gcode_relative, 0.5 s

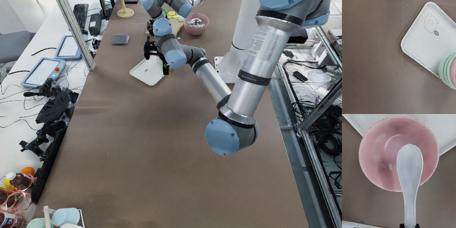R 405 -70 196, -45 -14 -88, 29 -96 0, 16. L 436 229 239, -1 -31 -95, -1 -95 31, 88. Camera 364 1066 1004, 4 -57 -82, -100 -4 -2

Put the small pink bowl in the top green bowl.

T1 G91 G1 X0.5 Y-1.2 Z-0.1 A0.1 B-0.1 C0.0 S0.2
T2 G91 G1 X0.2 Y-0.3 Z-0.5
